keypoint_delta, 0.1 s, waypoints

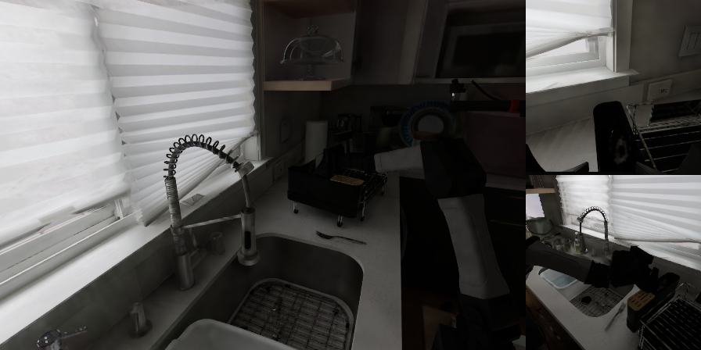R 213 352 950, -66 18 73, 74 1 67, 51. Camera 565, -1 36 93, 100 2 0

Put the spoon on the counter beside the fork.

R504491504502498503496497497
